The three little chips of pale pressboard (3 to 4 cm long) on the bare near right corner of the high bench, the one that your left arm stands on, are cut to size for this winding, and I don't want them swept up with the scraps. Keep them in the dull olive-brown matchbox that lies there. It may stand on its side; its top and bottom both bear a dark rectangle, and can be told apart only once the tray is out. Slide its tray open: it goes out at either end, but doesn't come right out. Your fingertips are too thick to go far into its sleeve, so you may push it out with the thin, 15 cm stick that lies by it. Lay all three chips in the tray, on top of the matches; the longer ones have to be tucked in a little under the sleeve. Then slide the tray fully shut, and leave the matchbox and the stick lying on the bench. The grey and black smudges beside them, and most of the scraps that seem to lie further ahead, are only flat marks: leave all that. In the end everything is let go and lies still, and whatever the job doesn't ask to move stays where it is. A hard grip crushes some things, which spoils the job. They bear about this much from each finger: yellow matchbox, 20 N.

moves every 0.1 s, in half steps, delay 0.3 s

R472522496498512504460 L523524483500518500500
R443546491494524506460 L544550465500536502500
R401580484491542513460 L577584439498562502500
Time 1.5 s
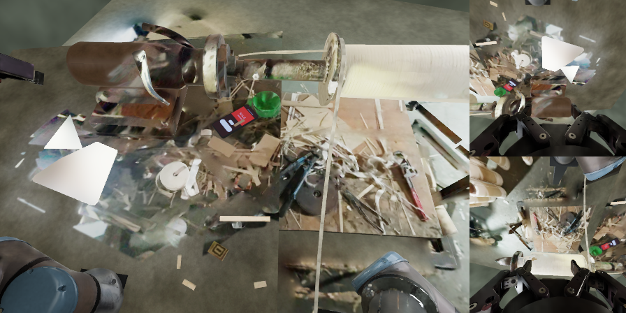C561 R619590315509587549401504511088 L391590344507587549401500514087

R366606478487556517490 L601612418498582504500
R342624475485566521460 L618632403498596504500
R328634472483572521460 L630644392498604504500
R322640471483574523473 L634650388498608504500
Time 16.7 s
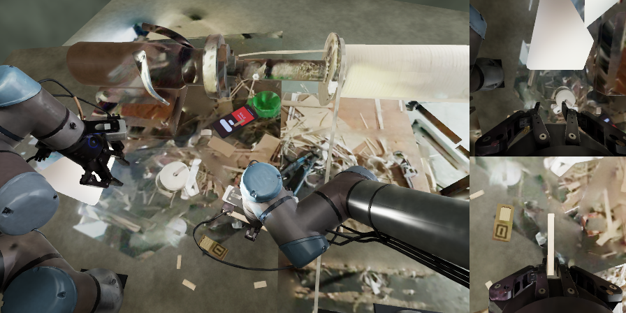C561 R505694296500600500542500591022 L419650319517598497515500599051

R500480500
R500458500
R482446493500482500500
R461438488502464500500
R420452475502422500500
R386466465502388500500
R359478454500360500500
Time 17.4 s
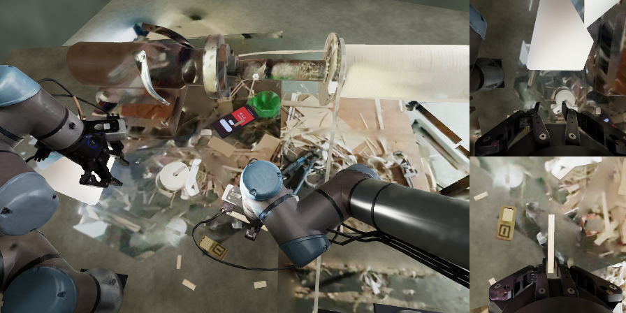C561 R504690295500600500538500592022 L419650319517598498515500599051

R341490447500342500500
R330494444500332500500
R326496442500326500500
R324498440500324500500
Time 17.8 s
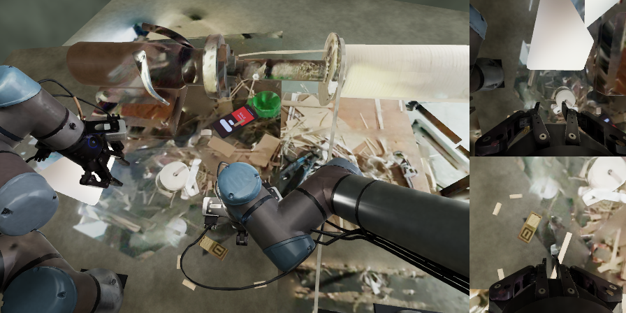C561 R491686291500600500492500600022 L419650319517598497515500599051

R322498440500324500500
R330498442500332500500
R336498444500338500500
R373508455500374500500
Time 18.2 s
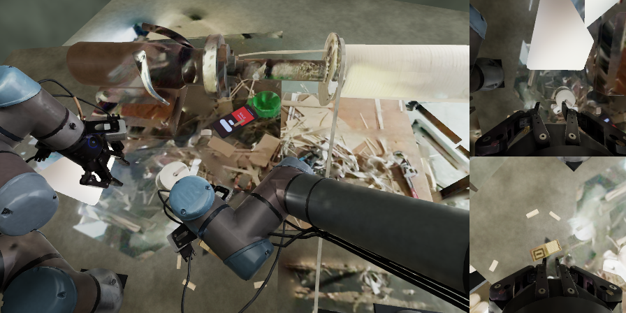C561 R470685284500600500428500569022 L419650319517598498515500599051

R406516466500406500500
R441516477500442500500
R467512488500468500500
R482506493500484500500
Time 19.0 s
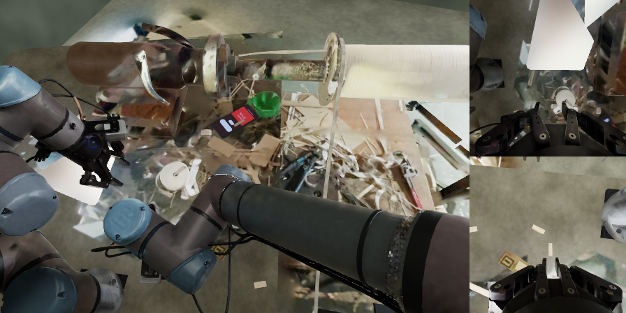C561 R448687277500600500400500501022 L419650319517598497515500599051

hold
hold
hold
R502512494
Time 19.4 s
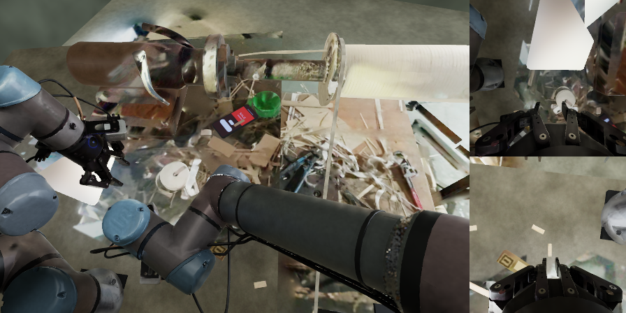C561 R448687277500600500400500500022 L419650319517598497515500599051

R505524488
R505534488
R505542490
R504538492
R502532496
R502522498
R502514498
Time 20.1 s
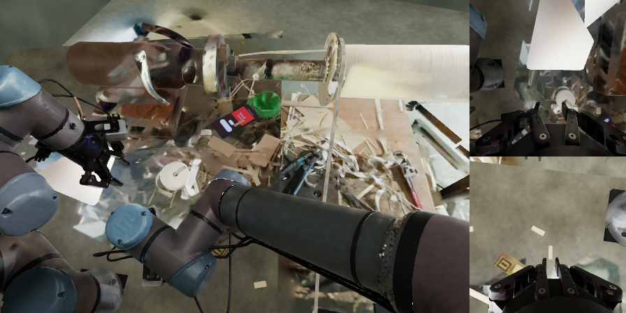C561 R448691275500600500400500500022 L419650319517598497515500599051

R502508500
R500504500
hold
hold
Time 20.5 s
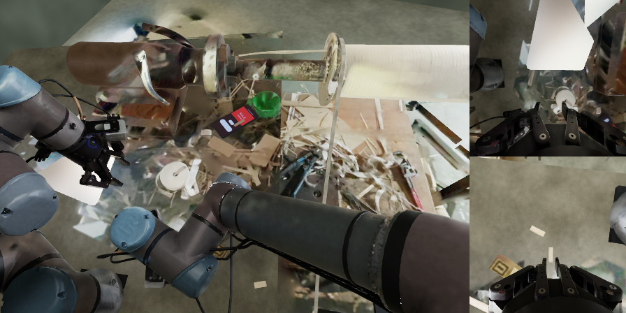C561 R448694275500600500400500500022 L419650319517598498515500599051

hold
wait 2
R500498500500500500486
R500498500500500500486
R500498500500500500486
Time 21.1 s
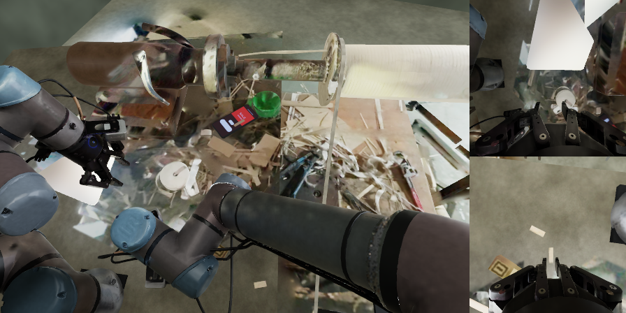C561 R448694275500600500400500500022 L419650319517598497515500599051

hold
R500492500500498500492
R500484500
R502460502
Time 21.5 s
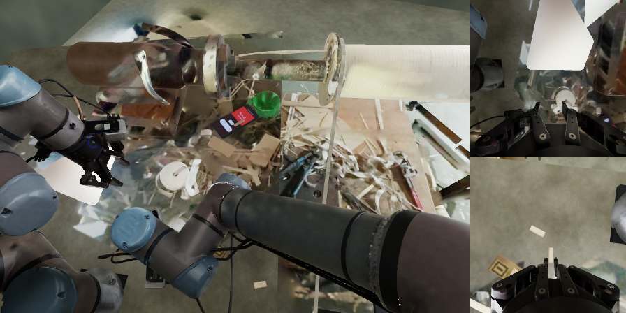C561 R448694275500600500400500500009 L419650319517598497515500599051

R506438506
R521440521506462504500
R536448534512426507500
R553464551519388511500
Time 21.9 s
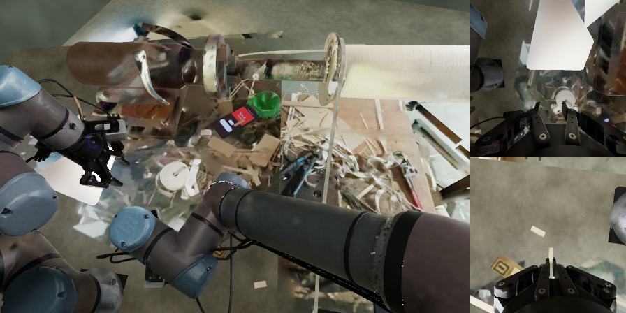C561 R448691275500600500400500499009 L419650319517598497515500599051

R568480562523362513500
R572488566525356513500
R572492566525356513500
R557506551521388509500
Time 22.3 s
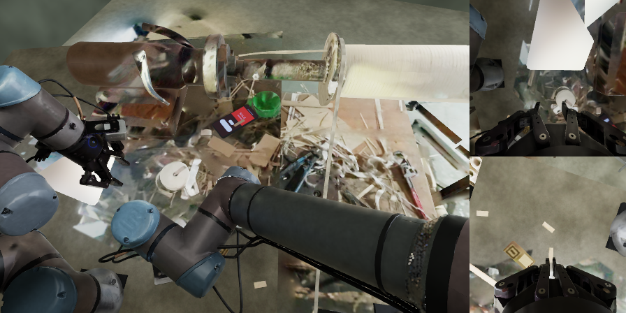C561 R453685279496600504405498467009 L419650319517598497515500599051

R542516536514420507500
R525518521508452504500
R515514511504474502500
R508510506502486502500
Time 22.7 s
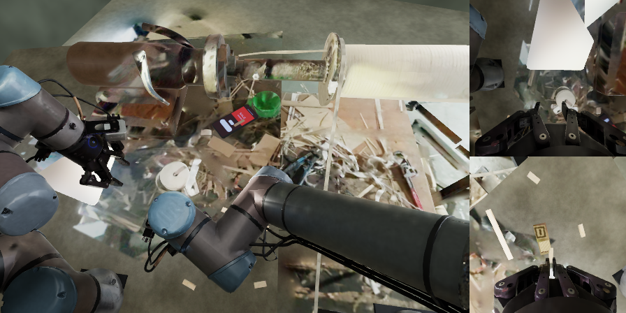C561 R461685287488599509436499423009 L419650319517598497515500599051

R504506502502494500500
R502504502
hold
hold
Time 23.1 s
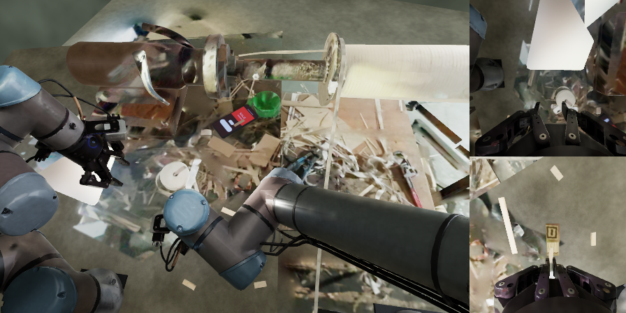C561 R462686288486599509445500417009 L419650319517598497515500599051

hold
hold
hold
hold
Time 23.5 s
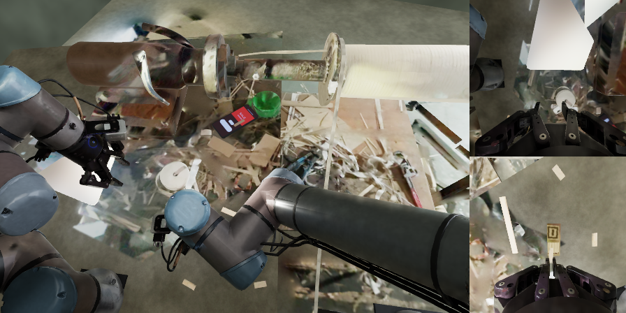C561 R462687288486599510445501416009 L419650319517598497515500599051

hold
R500508498498498500500
R500516496498496500500
R502522494
R504526494
R506522496
R508516494
R512510493
R514506493
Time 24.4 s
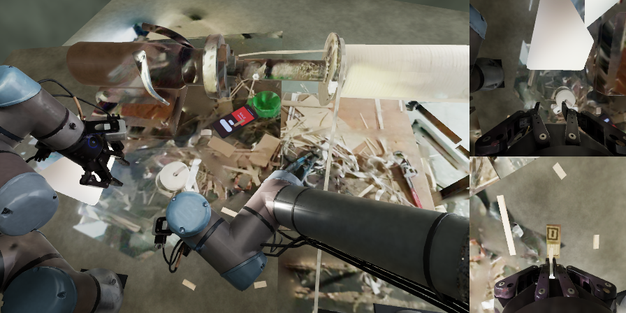C561 R463689287486599509447500415009 L419650319517598497515500599051

R514504493
R512500493
R508498496
R506498498
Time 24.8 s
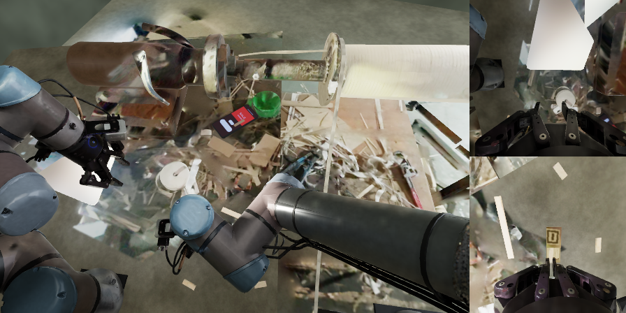C561 R464691286486599509447500415009 L419650319517598497515500599051

R504498500500500502514
R502498500500500502514
R500498500500500502514
R500498500500500502514
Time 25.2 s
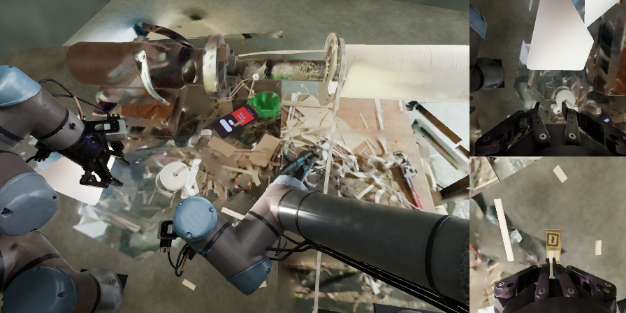C561 R465691286486599509447500415009 L419650319517598497515500599051

R500498502500500500508
hold
hold
hold
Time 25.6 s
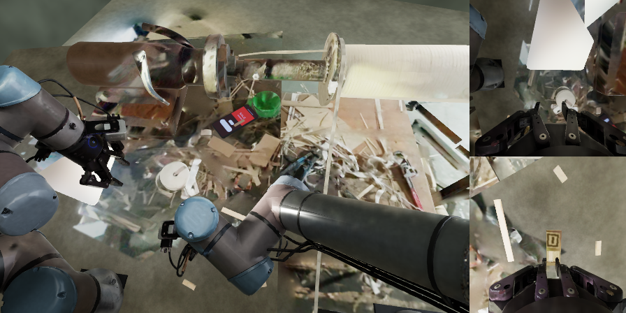C561 R465691286485599509447500415023 L419650319517598497515500599051

hold
hold
hold
hold
R500484498
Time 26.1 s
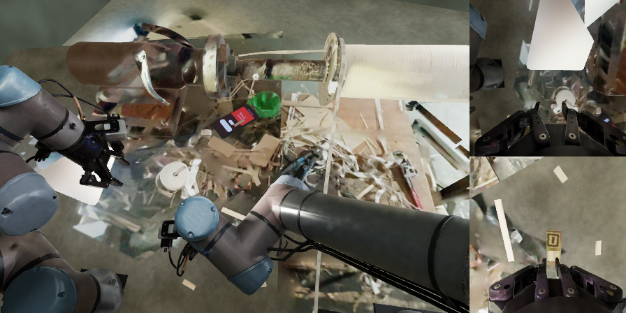C561 R465691286486599509447500415023 L419650319517598497515500599051

R502466494
R486460467498498496500
R470460438496496492500
R448472401491492485500
R428482372489490481500
R422488360487490477500
R421496356487490477500
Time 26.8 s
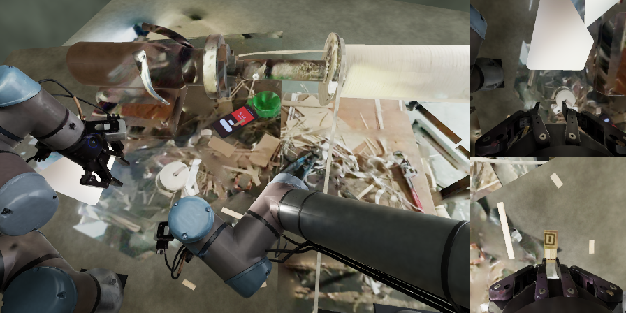C561 R463686282488599507448500415023 L419650319517598497515500599051

R439508385489492481500
R455518417493494486500
R473518450496496492500
R486516471
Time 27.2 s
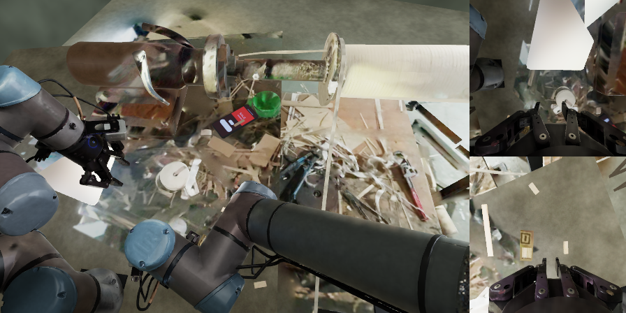C561 R454685266496600502451500413023 L419650319517598497515500599051

R493510484
R498506492
R498504496
R500504498
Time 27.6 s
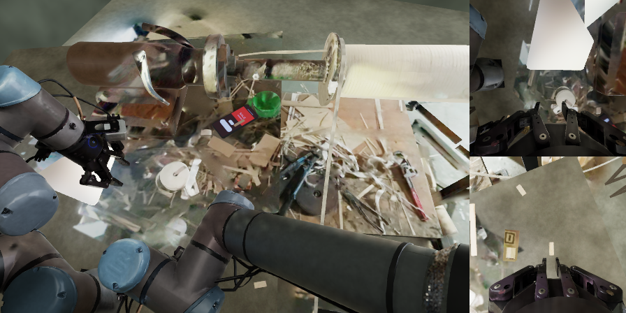C561 R451687260500600500453500412023 L419650319517598497515500599051

hold
hold
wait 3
R510512495
R518524493500498500500
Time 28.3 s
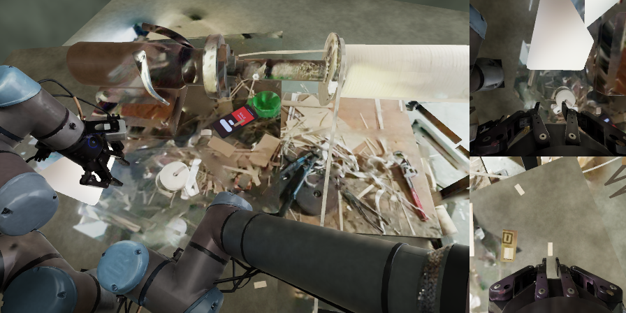C561 R451687259500600500453500412023 L419650319517598497515500599051

R518534493
R514540495
R508536498
R504530500
R502520500
R502512502
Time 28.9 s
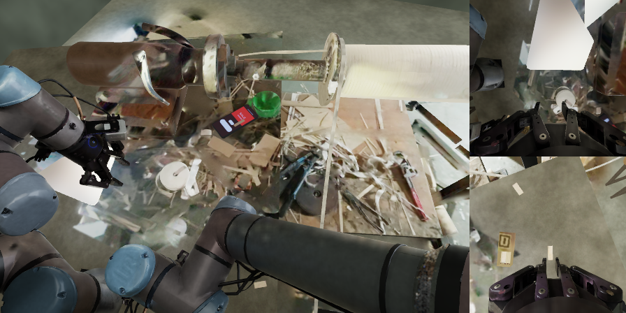C561 R452691258500600500454500411023 L419650319517598497515500599051

R500506502
hold
hold
hold
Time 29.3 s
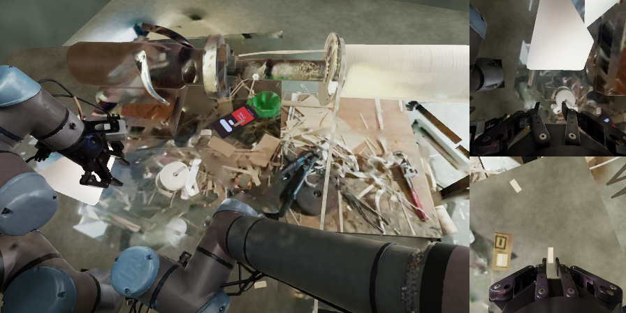C561 R453694258500600500454500411023 L419650319517598497515500599051

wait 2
R500498500500500500489
R500498500500500500489
R500498500500500500489
hold
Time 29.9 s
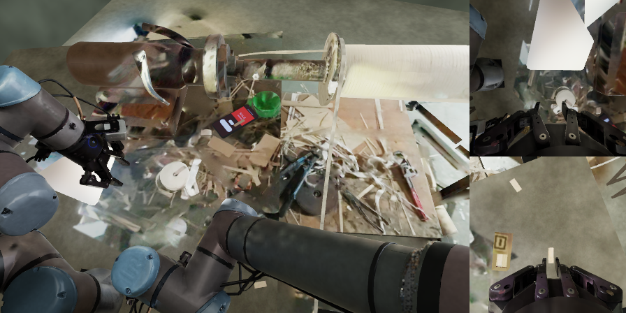C561 R453694258500600500454500411023 L419650319517598497515500599051

R500494500500500500494
R500488500
R500466500
R500446502
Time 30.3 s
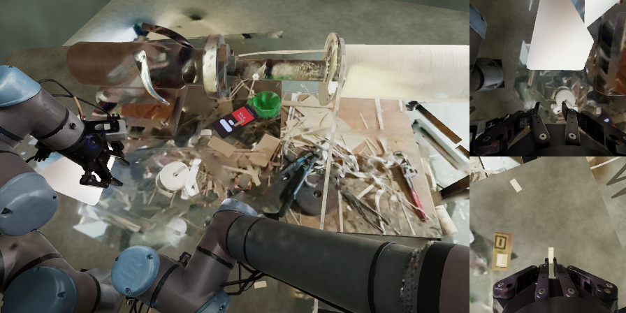C561 R453694258500600500454500411012 L419650319517598497515500599051

R510442533504502506500
R518446563507504510500
R530460604511508517500
R542474636513512521500
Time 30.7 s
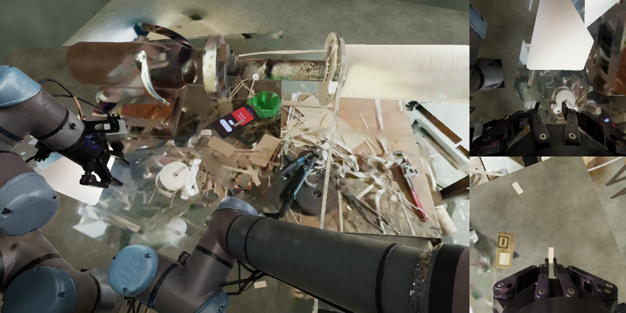C561 R453690259500600500454500411012 L419650319517598497515500599051

R545484644513512523500
R545490644513512523500
R534504608509508517500
R524516575507506512500
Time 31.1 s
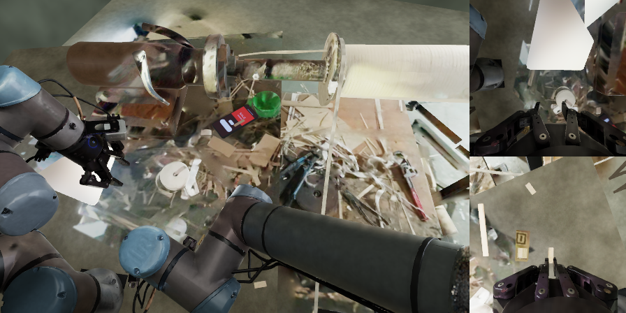C561 R456685272493600504451500413012 L419650319517598497515500599051

R515516543504504508500
R507514522
R505512510
R502508504
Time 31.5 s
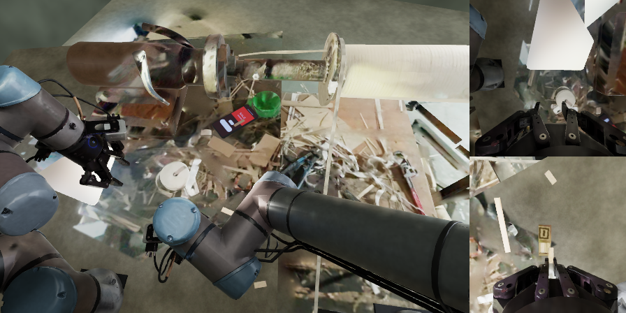C561 R460685284486599509448500415012 L419650319517598498515500599051

R502506502
hold
hold
hold
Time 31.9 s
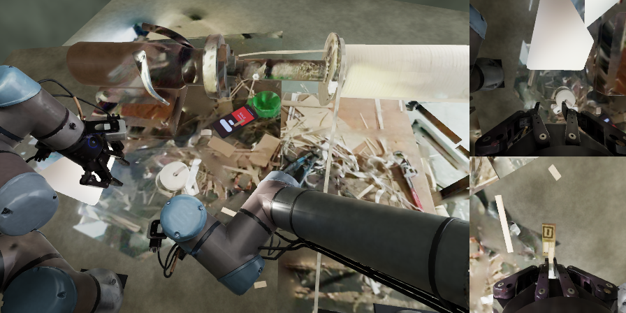C561 R460687286485598509447500415012 L419650319517598498515500599051

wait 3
R500506498
R502514498
R504520496
R504524496
R506520496
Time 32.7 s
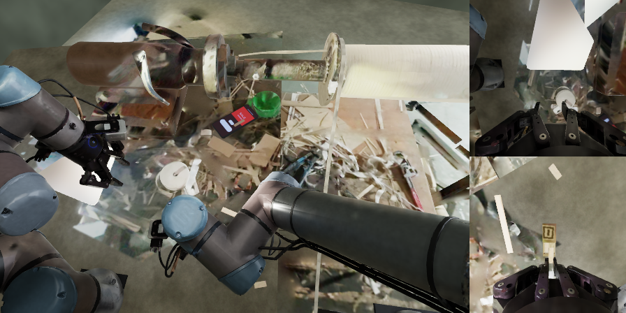C561 R461687286485598509447500415012 L419650319517598498515500599051

R508516494
R512510493
R514506491
R514504491
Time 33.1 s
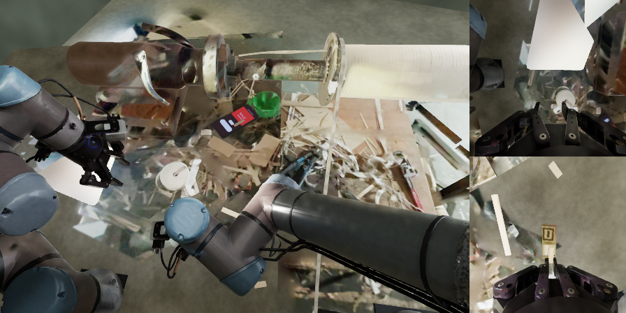C561 R461690285485598509447500415012 L419650319517598498515500599051

R514500493
R510498495
R506498498
R502498500500500500511
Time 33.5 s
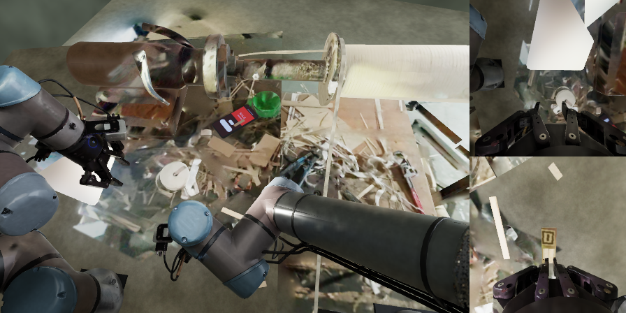C561 R463691284485599509447500415012 L419650319517598498515500599051

R500498500500500500511
R500498500500500500511
R500498500500500500511
R500498500500500500506
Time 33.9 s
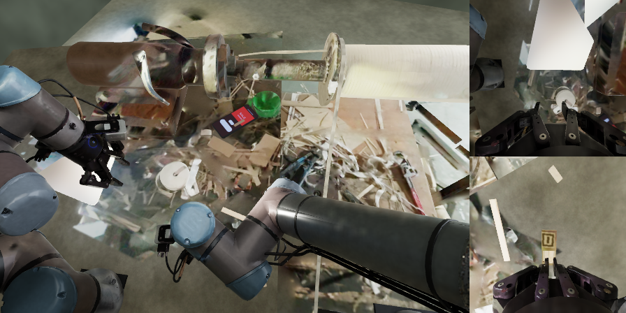C561 R464691283485598509447500415012 L419650319517598498515500599051

hold
hold
hold
R502484498
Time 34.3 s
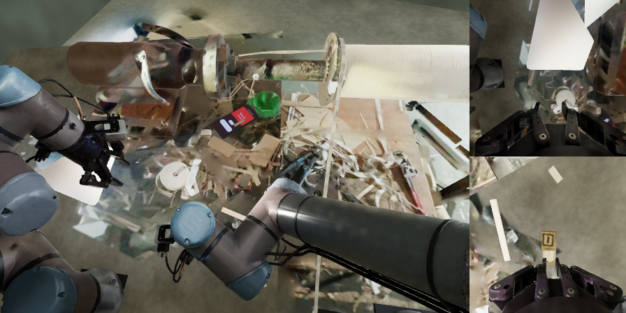C561 R464691283485599509447500415023 L419650319517598498515500599051

R506466496
R531462476500484496500
R557464455500468492500
R592474426497448486500
R620486403497432482500
R640492388495420480500
R651496379495414478500
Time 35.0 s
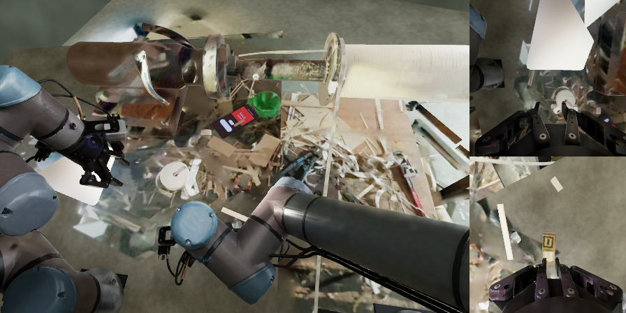C561 R468686280487599508454501411023 L419650319517598498515500599051

R647500383495416478500
R642500389495418480500
R609510413497436484500
R578520437497454488500
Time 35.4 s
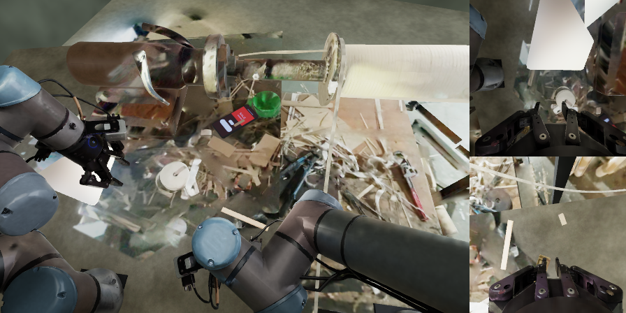C561 R484685267493600502485501401023 L419650319517598498515500599051

R548520461500472492500
R527516478500486496500
R513510489500492498500
R506506496
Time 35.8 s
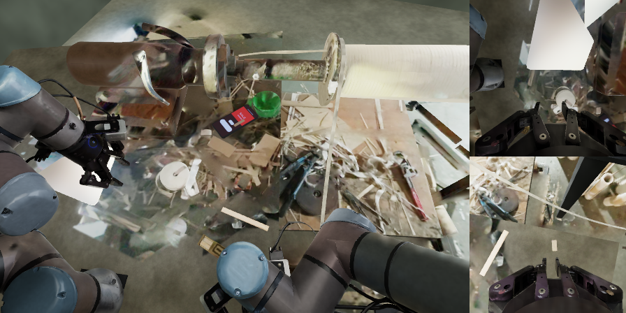C561 R497686257499600500511500401023 L419650319517598498515500599051

R504504498
hold
hold
hold
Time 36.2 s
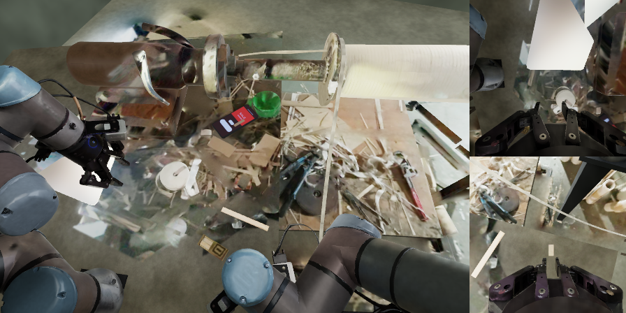C561 R498687256500600500514500401023 L419650319517598498515500599051

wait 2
R506512500
R514526501
R514536501
R512542501
R506538500
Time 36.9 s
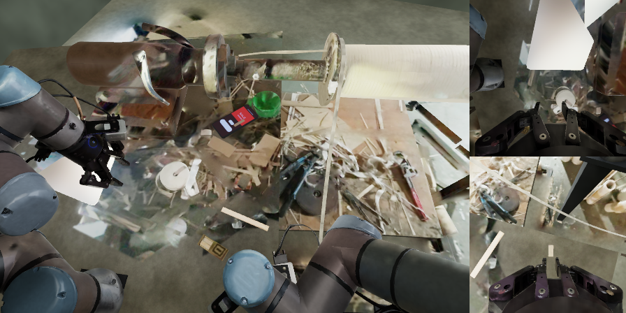C561 R499688256500600500514500401023 L419650319517598498515500599051

R504530500
R502520500
R500512500
R500506500
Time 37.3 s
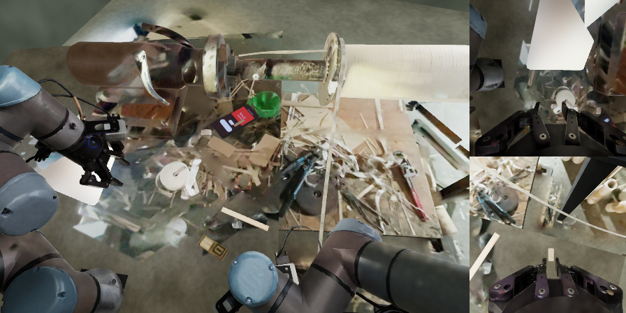C561 R500693256500600500514500401023 L419650319517598498515500599051

hold
hold
hold
hold
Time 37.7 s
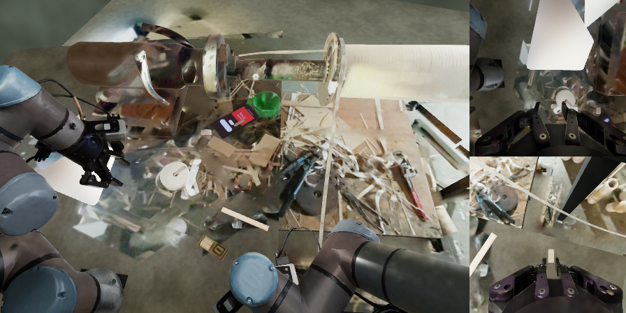C561 R500694256500600500514500401023 L419650319517598498515500599051

hold
R500500500500500500490
R500500500500502500490
R500500500500500500490
hold
R500492500500500500494
R500486500
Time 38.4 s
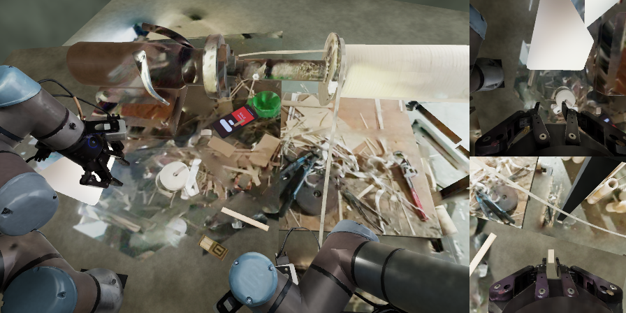C561 R500694256500600500514500401018 L419650319517598498515500599051

R496460502
R490438507
R458440535500520506500
R425450559503538510500
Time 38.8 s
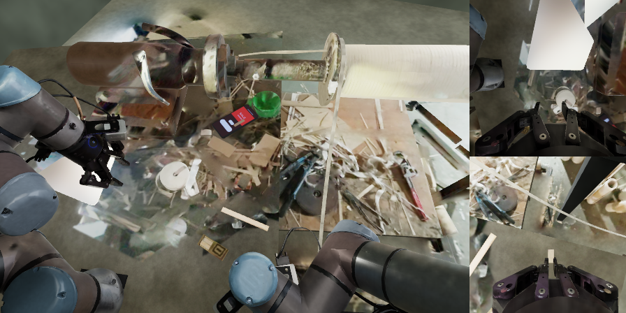C561 R500693256500600500514500401013 L419650319517598498515500599051

R389466587503558516500
R364480606503572518500
R349488619505580520500
R339492626505584522500
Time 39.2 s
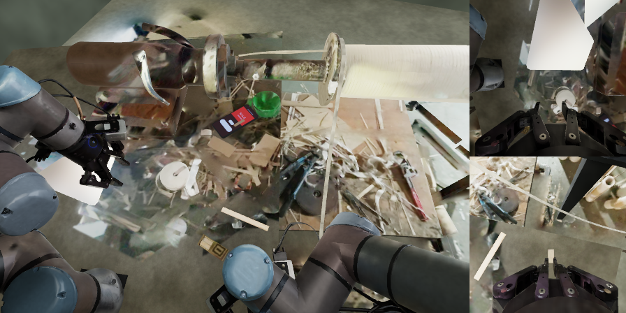C561 R495686260498600501505501400013 L419650319517598498515500599051

R345496623505580522500
R353496617503576520500
R385508589503558516500
R418518563501542512500
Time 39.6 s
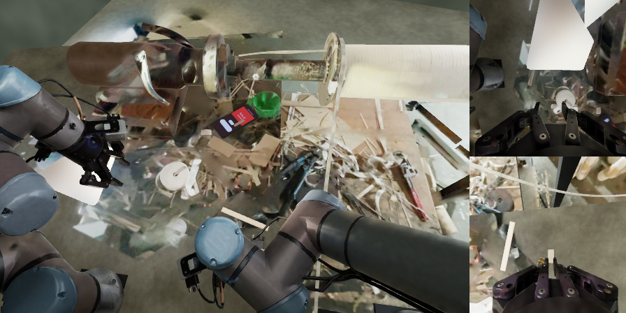C561 R477685274490599505472502404013 L419650319517598498515500599051

R450520537500526508500
R471516520500514504500
R485510511500506502500
R492504504
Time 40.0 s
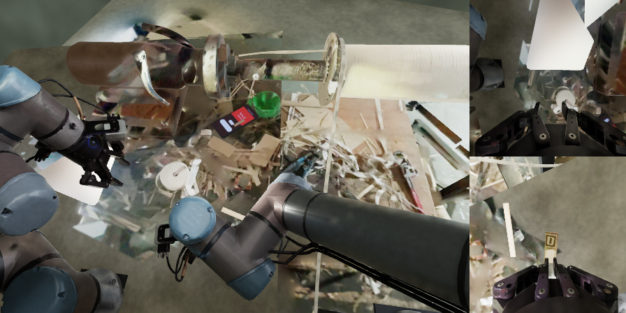C561 R464686285486599508450500413013 L419650319517598498515500599051

R496502502
hold
hold
hold
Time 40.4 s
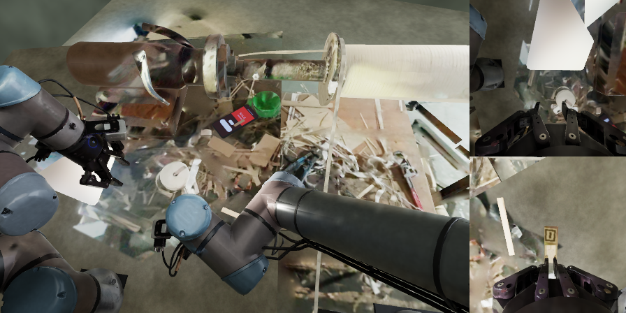C561 R463687286485599509447500415013 L419650319517598497515500599051

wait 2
R500506500
R502512500
R504518498
R506520498
R510518495
R512514493
R512510493
